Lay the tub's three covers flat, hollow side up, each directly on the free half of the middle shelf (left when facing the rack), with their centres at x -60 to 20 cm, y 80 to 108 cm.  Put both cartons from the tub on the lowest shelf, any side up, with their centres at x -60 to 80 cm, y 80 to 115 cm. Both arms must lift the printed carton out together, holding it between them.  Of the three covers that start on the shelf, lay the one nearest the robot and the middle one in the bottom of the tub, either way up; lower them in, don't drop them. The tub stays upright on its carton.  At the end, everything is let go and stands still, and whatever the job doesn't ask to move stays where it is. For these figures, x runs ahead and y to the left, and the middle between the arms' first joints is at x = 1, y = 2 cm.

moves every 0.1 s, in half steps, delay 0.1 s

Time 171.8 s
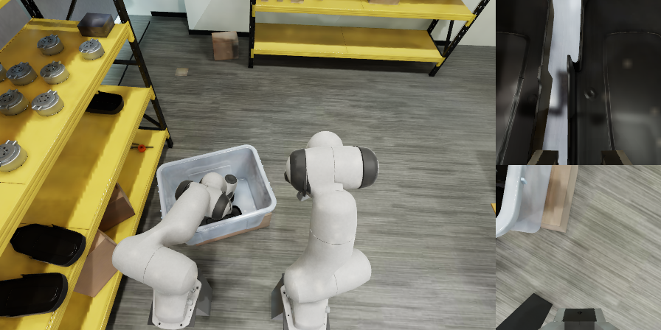C557 R583783389500600500589500546000e554638335 L467880423479598497468496595029e459737360

L506488514
L506488514
L504488514
L507474510
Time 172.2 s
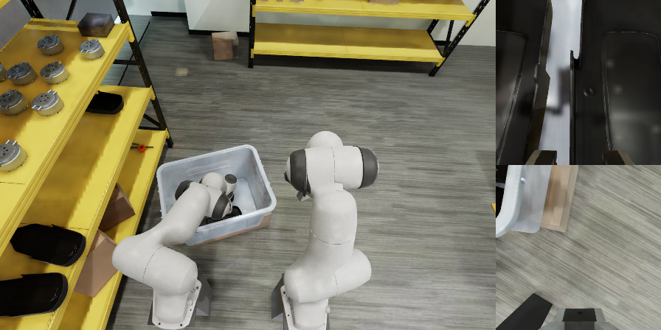C557 R583783389500600500589500546000e554638335 L467880424479598497468496595030e460736360

L507458506
L508448500
L507440492
L506444485
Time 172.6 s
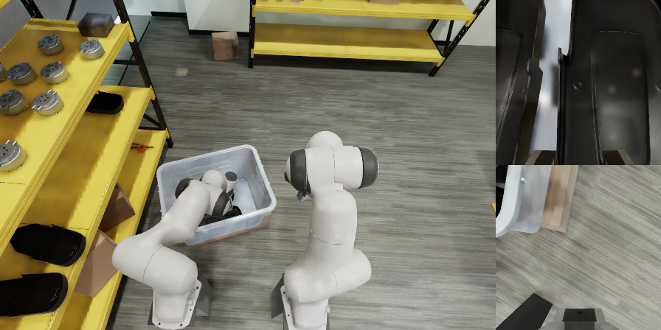C557 R583783389500600500589500546000e554638335 L469875427480598499468494595030e460733361

L503452482
L500430479
L497408480
L495368482
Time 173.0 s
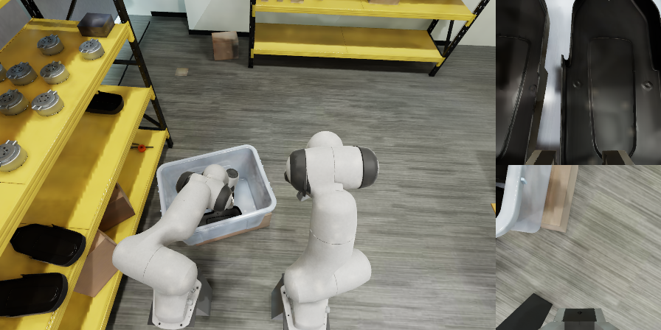C557 R583783389500600500589500546000e554638335 L470868427480598499468494595030e462724364

L493334481
L490310478
L487298473496500505500
L484300468496502505500
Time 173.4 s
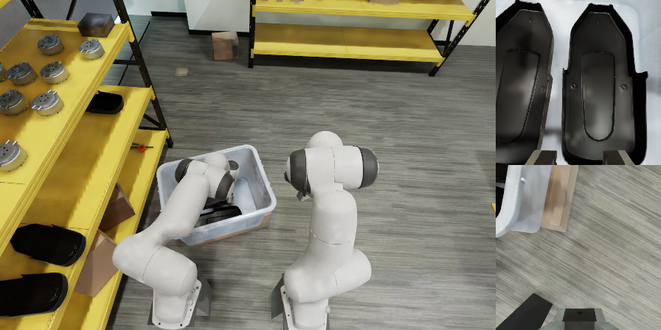C557 R583783389500600500589500546000e554638335 L471848429481598500467494594030e465704366

L484308464494502505500
L484330462494502505500
L484352464493502504500
L485384466493504502500
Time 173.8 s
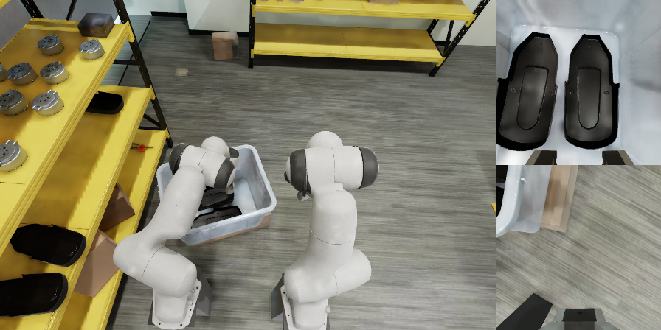C557 R583783389500600500589500546000e554638335 L471819429480598501467493594030e465678362

L486410471493504502500
L486446475493504502500
L488472478495502503500
L489490480495502503500
